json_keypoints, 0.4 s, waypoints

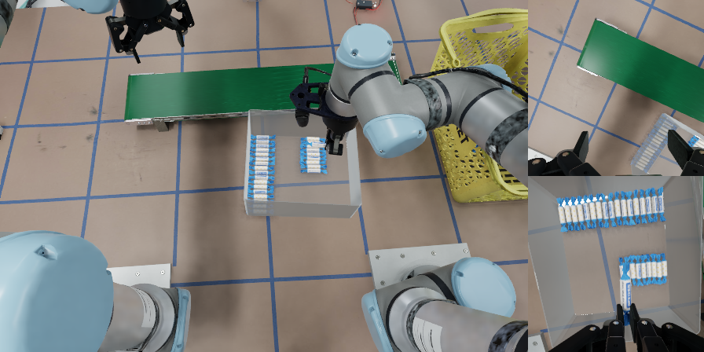R 337 -150 175, 0 0 -100, 98 -19 0, 11. L 477 199 342, -1 5 -100, 43 -90 -5, 89. Camera -38 20 897, 39 -2 -92, -6 -100 -1
{"right": {"points": [337.4, -150.3, 295.5, 322.1, -147.2, 175.5, 352.8, -153.1, 175.5]}, "left": {"points": [478.2, 193.8, 462.3, 499.8, 150.2, 339.8, 453.4, 248.7, 345.1]}}

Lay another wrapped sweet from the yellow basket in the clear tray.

{"right": {"points": [330.6, -129.5, 185.9, 320.6, -128.4, 65.9, 340.5, -130.5, 65.9]}}
